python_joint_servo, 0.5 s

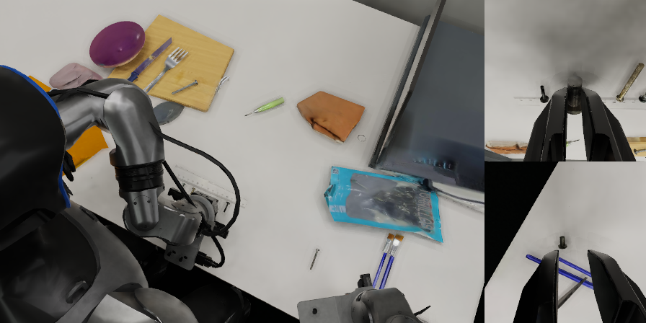R joints -28 -89 48 15 -25 -46 41, 180 -328 42, 0 2 -100, 71 70 2, 22. L joints -93 -1 -119 -16 19 63 -66, 185 -42 16, 40 9 -91, -22 98 1, 10. Camera 68 -202 756, 28 21 -94, 60 -80 0
right.servo_j([-0.494, -1.553, 0.830, 0.266, -0.431, -0.805, 0.724])
right.gripper.move(0.022)
left.servo_j([-1.628, -0.020, -2.070, -0.287, 0.335, 1.093, -1.148])
left.gripper.move(0.010)

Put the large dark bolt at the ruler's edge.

right.servo_j([-0.478, -1.544, 0.841, 0.311, -0.492, -0.828, 0.681])
right.gripper.move(0.019)
left.gripper.move(0.002)
